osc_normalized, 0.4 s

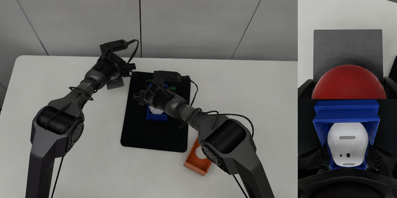R 426 -18 43, 37 -5 -93, 10 100 -1, 80. L 509 151 83, 37 12 -92, 29 -96 -1, 62. Camera -11 13 952, 44 0 -90, 1 -100 0

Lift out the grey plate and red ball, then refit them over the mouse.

[-0.126, -0.143, 0.289, -0.017, 0.024, 0.172, 0.11, -0.029, -0.077, 0.001, 0.024, -0.002, -0.037, 0.05]
